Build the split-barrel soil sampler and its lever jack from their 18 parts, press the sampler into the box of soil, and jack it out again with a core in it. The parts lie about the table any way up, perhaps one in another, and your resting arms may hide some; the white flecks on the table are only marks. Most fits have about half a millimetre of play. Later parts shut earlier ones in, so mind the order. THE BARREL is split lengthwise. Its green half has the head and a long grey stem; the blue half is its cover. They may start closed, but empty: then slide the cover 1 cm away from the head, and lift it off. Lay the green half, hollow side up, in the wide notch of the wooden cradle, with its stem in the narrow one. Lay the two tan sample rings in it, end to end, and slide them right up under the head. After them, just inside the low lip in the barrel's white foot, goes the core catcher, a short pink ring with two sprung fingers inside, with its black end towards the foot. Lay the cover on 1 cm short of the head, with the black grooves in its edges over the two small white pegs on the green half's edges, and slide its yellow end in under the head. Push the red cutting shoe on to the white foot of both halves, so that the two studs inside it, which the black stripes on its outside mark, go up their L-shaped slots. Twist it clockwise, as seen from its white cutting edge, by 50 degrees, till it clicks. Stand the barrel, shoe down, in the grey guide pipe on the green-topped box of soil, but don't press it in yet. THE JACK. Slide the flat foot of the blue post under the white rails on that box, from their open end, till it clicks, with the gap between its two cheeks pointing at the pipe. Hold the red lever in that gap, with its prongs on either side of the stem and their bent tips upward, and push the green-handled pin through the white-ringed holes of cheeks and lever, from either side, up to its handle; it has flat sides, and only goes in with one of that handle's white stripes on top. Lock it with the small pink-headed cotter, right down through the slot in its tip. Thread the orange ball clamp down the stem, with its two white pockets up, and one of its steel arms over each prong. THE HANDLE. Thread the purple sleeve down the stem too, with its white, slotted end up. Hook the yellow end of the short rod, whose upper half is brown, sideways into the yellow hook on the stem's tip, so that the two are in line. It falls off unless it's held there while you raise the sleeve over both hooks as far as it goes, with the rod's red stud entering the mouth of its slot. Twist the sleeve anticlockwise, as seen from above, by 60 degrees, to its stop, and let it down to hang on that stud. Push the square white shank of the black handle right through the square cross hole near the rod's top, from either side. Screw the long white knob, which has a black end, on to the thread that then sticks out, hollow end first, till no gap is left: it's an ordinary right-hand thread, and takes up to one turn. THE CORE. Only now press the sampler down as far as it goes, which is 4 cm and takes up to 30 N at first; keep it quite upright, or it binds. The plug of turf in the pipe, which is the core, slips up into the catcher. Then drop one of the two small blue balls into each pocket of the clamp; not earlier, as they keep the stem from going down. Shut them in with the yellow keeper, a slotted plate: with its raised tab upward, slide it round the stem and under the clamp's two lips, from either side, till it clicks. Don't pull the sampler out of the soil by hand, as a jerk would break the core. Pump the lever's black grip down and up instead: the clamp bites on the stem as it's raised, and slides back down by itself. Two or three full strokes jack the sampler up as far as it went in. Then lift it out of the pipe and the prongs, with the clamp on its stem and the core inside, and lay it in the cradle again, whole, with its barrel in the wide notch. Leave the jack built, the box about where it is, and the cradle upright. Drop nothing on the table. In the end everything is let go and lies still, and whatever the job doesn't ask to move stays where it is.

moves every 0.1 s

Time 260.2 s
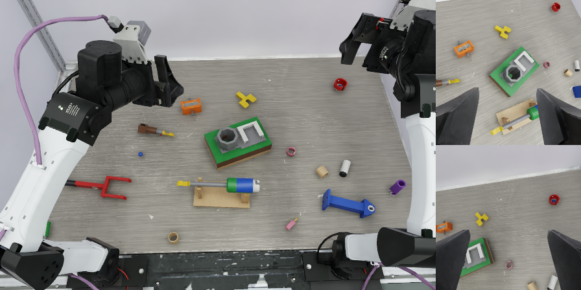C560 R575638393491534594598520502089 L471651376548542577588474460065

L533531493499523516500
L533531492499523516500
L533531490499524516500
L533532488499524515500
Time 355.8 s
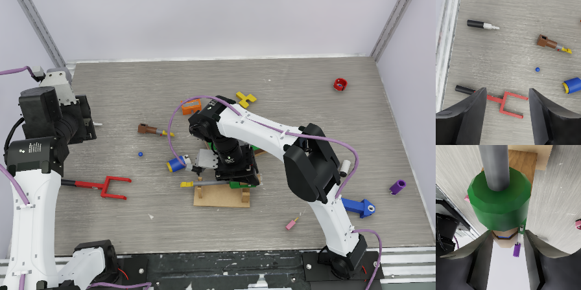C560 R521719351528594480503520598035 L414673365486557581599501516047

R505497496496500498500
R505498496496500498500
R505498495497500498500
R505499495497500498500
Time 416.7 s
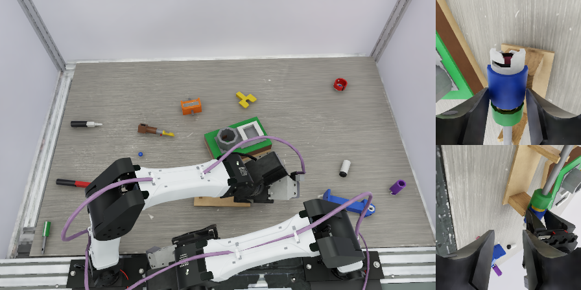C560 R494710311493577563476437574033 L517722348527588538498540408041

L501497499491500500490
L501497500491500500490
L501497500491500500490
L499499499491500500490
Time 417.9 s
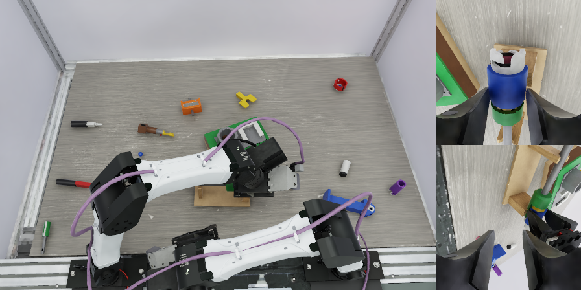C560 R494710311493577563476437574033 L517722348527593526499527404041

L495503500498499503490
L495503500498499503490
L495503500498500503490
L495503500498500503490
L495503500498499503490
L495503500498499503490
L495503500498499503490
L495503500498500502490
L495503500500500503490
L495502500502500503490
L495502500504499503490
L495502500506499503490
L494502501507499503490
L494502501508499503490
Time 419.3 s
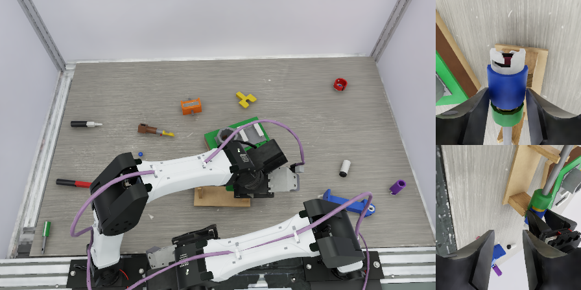C560 R494710311493577563476437574033 L517722348527592528498529404041

L494501500507499503490
L495501500506499502490
L495501500504499502490
L495501500504499502490
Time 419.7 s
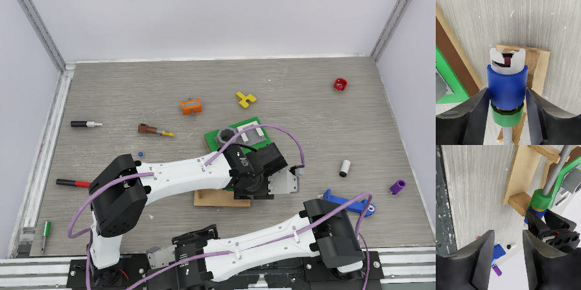C560 R494710311493577563476437574033 L517722348527591531498532405041

L495501500503499502490
L495501500503499502490
L495501500503499502490
L495501500503499503490
L495501500503499503490
L495501500502499503490
L495501500503499503490
L495501500503499503490
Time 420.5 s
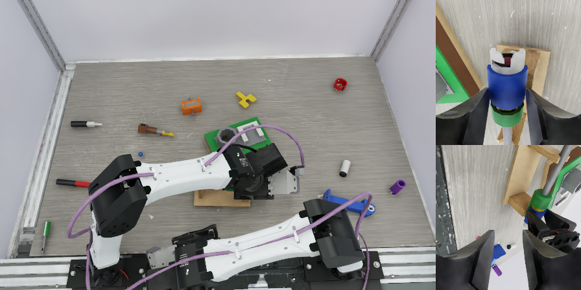C560 R494710311493577563476437574033 L517722348527591531498533406041

L495501500503499502490
L495501500502499502490
L495501500502499502490
L495501499
L495501500
L493501500
L492501500501499502490
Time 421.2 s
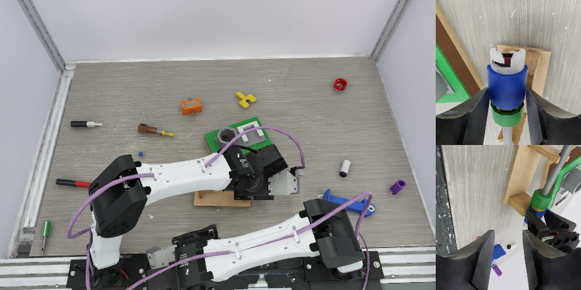C560 R494710311493577563476437574033 L517722348527591532498534406041

L489501501501498503490
L487501502501498503490
L486501502501497503490
L485501502501497503490
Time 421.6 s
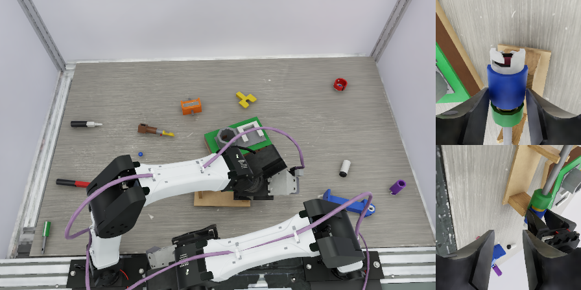C560 R494710311493577563476437574033 L517722348528590533499534406041

L487501501501498504490
L488501500501498504490
L488501500500498504490
L488501500500498504490
L487501500500498504490
L488501500500498504490
L488501500500498504490
L488501500500498504490
L488501500500498504490
L488501500500498504490
L488501500500498504490
L488501500500498504490
L488501500500498504490
L486500500500498504490
L485500500500498504490
L484500500500498504490
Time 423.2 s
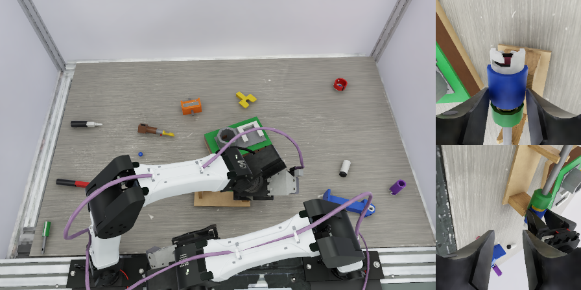C560 R494710311493577563476437574033 L517722348528590533499535406041

L483500500500497504490
L483500500500497505490
L483500501500497505490
L483500500500498505490
L483500500500498505490
L483500500500498505490
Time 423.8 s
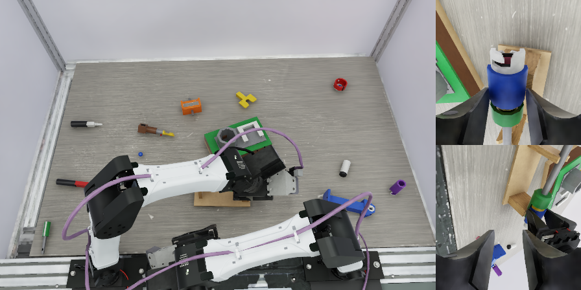C560 R494710311493577563476437574033 L517722348529590533499535406041

L483500501500497505490
L483500501500497505490
L483500501500497505490
L483500500500498505490
L483500500500498505490
L483500501500497505490
L483500501500497506490
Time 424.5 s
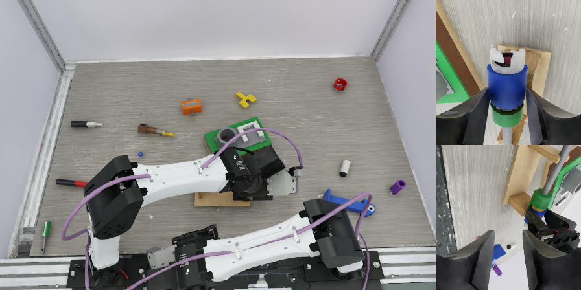C560 R494710311493577563476437574033 L517722348529590533499535406041

L483500500500498506490
L488498500500498505490
L491496501500498504490
L494495501501498504490
L497494500501498503490
L498493501501498503490
L500495500500498504490
L500498500500498504490
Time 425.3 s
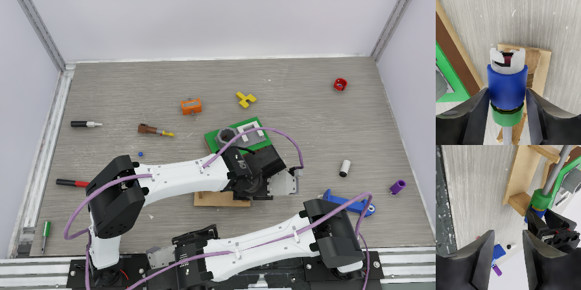C560 R494710311493577563476437574033 L516722348527590533499534406041

L501499499500498504490
L501498500501498502490
L500498500
hold
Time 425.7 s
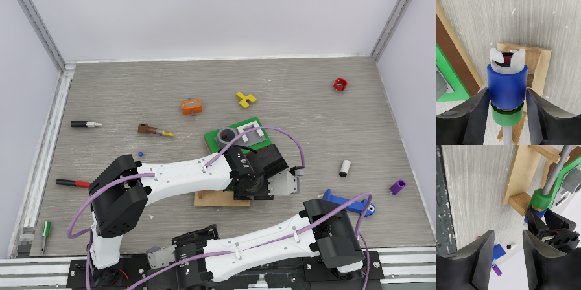C560 R494710311493577563476437574033 L516722348526591533499534406041

hold
hold
hold
hold
hold
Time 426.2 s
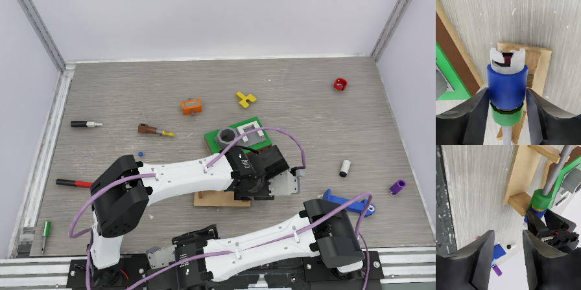C560 R494710311493577563476437574033 L516722348525591533499535406041

hold
hold
hold
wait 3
L500499500500500500514
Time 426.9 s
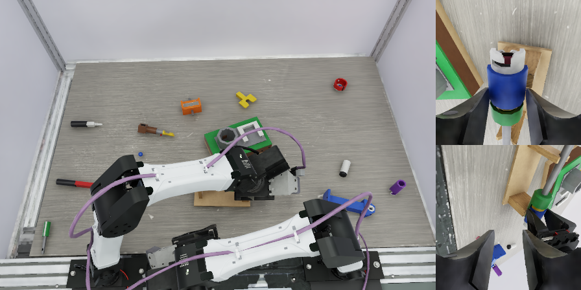C560 R494710311493577563476437574033 L516722348524591534500535406041

L501499500500500500511
L501498500500500500509
L506495503501501497500
L508493503501501496500
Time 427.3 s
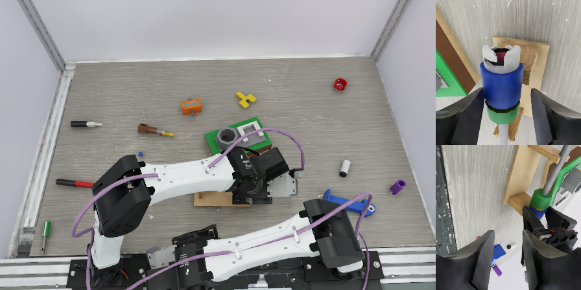C560 R494710311493577563476437574033 L515723347521592532500533406052

L508494503501501496500
L507494502501501497500
L506494502501501497500
L506494502501501497500
L506495503501501497500
L506495502501501497500
L506496502501501497500
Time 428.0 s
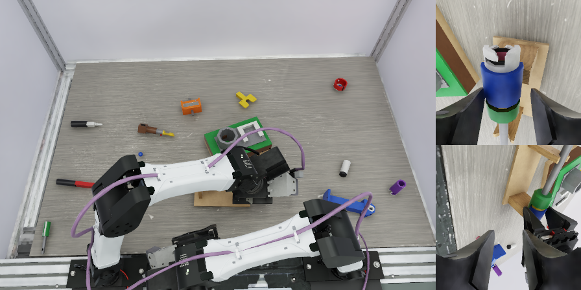C560 R494710311493577563476437574033 L515723347521592532499533406052

L505496503502501497500
L505496503502501497500
L505496503502501497500
L504497502
L503497502
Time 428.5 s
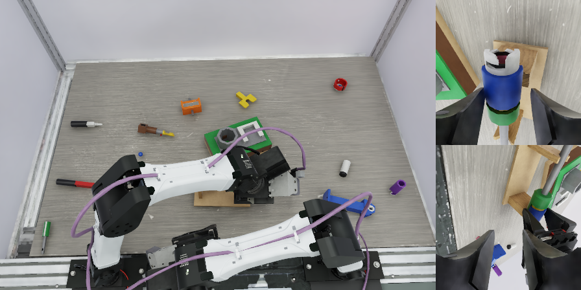C560 R494710311493577563476437574033 L516723347523592532499533406052

L500497502
L498498502
L496499501
L496499501
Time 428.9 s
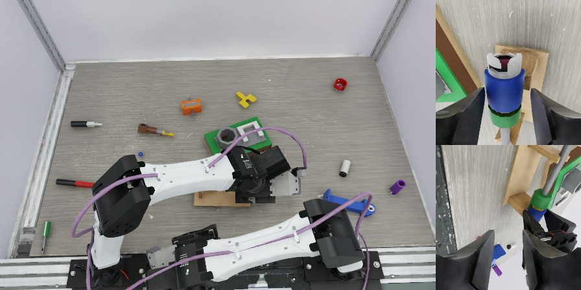C560 R494710311493577563476437574033 L517723348525591532499533406051

L496499501
L496499500
L496499500
L497499500
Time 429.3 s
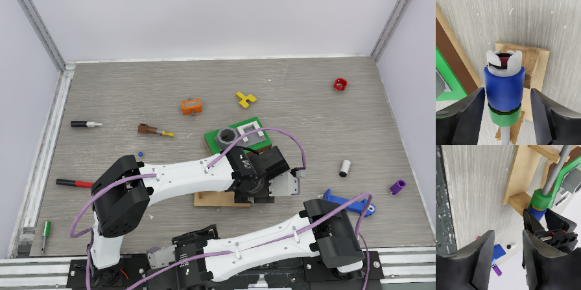C560 R494710311493577563476437574033 L516722348524591533499534406051

hold
hold
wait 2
L505495501
L510490502500499499500
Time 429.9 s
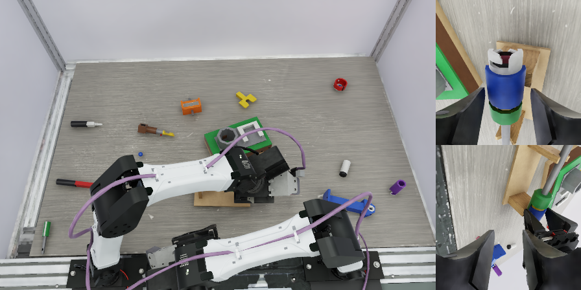C560 R494710311493577563476437574033 L516722348524591533499534406051

L515489502
L519491502
L522500500
L523510498498499503500
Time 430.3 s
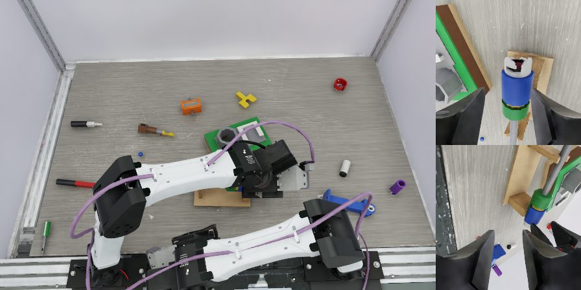C560 R494710311493577563476437574033 L523715349529589536500537407051

L517516498497498504500
L514517498497498504500
L513514499497497504500
L516511500498497503500
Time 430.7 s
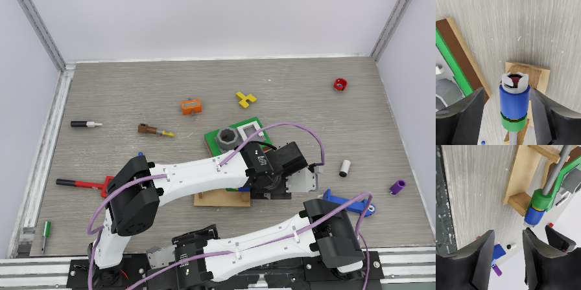C560 R494710311493577563476437574033 L528716349528589535499537407051

L513511499498497503500
L508514498498497503500
L506515498497497504500
L508515500497497503500
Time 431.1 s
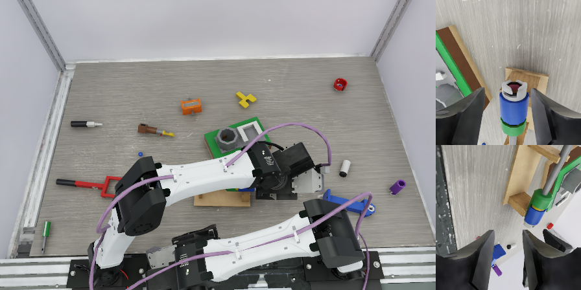C560 R494710311493577563476437574033 L531716349528589535499537407051

L508514500497497503500
L506517498497497504500
L503519497497497505500
L503519497497497504500
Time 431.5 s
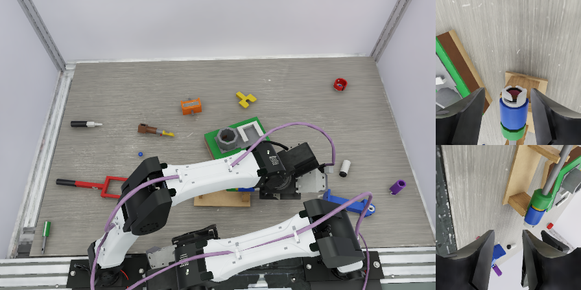C560 R494710311493577563476437574033 L533717349527590534498536407051

L501518498497497504463
L501515499498497503463
L501514500498497503473
L501514500498498503500
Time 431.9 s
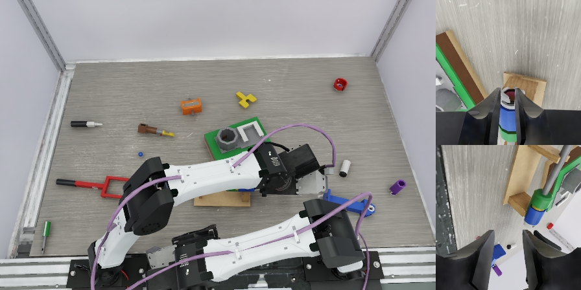C560 R494710311493577563476437574033 L533718348527590534498536407015

L501514500498498503500
L500513499498498503500
L499508499498498502500
hold
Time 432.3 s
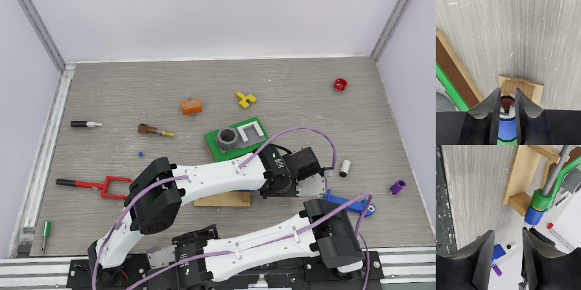C560 R494710311493577563476437574033 L533722348523592533499534406015

L501497500
L501497500
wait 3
L498499502
L495500503
L493500503500499501500
L492500502
L491500501
L489500501
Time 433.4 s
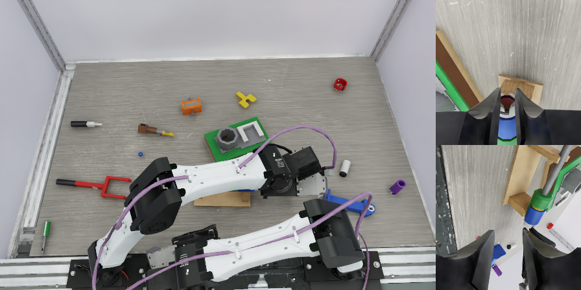C560 R494710311493577563476437574033 L532722348523592532500533406015

L488500501
L489497502500499501500
L491492503
L492489504
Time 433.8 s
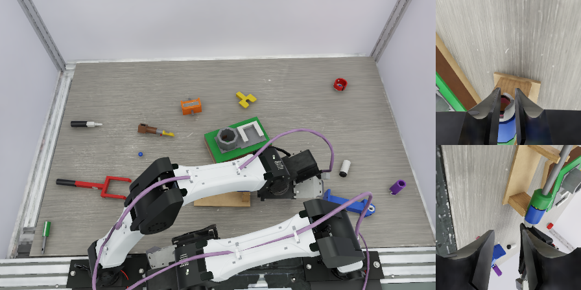C560 R494710311493577563476437574032 L531725347520593531499532405015

L492489504
L493489504
L493489504
L494489504
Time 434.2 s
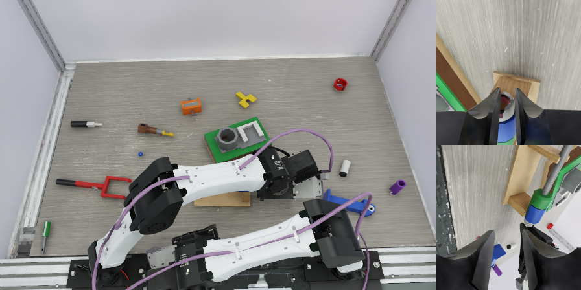C560 R494710311493577563476437574032 L530725347520593531499532405015

L494489504
L497492504
L499497503
L500502502
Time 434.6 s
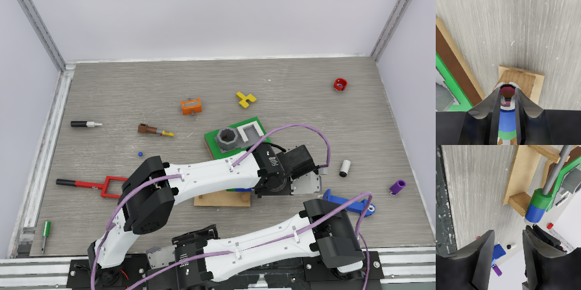C560 R494710311493577563476437574032 L529721348522592533501533406015

L500505500
L500505500
L500505500
L500504500
L500504500
L500504500
L500504500
L500504500
L500503500
L508499499500501500500
L515495498500501498500
